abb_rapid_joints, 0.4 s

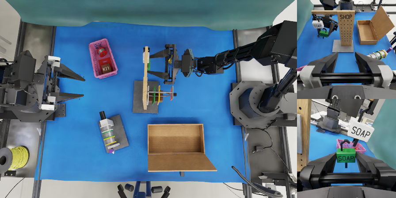R joints -27 22 47 -31 -74 -8, 127 -16 127, -1 100 0, 94 1 34, 43. L joints 2 -57 62 -7 16 6, 0 196 250, -1 -90 -44, -100 0 0, 42. Camera -132 -15 771, 19 0 -98, 2 -100 1
T_ROB_R: MoveAbsJ [-27.5,21.9,46.9,-31.0,-74.0,-7.6], vmax, fine, tool0;
T_ROB_R: g_MoveTo 43.2;
T_ROB_L: MoveAbsJ [2.2,-56.8,62.0,-6.7,15.8,6.4], vmax, fine, tool0;
T_ROB_L: g_MoveTo 42.3;

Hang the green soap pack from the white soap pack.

T_ROB_R: MoveAbsJ [-27.3,21.3,45.6,-31.0,-73.6,-6.9], vmax, fine, tool0;
T_ROB_R: g_MoveTo 32.3;
T_ROB_L: g_MoveTo 42.1;
